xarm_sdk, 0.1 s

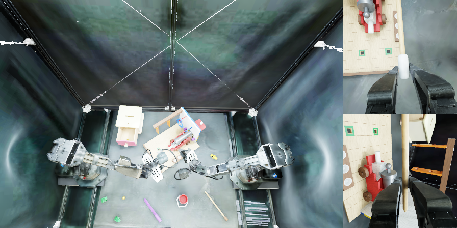R 86 -62 169, 58 64 -51, 41 31 86, 8. L 10 44 168, 33 -47 -82, -81 -58 0, 14. Camera -209 9 1248, 44 -1 -90, 2 -100 2
right.set_servo_cartesian([86.1, -62.1, 169.0, 120.6, -5.0, 134.9])
right.set_gripper_position(105)
left.set_servo_cartesian([9.7, 43.5, 168.4, 179.7, -34.9, -54.3])
left.set_gripper_position(190)

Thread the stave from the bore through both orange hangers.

right.set_servo_cartesian([86.1, -62.1, 169.1, 120.6, -4.9, 135.0])
right.set_gripper_position(0)
left.set_servo_cartesian([9.7, 43.5, 168.4, 179.6, -35.0, -54.3])
left.set_gripper_position(0)
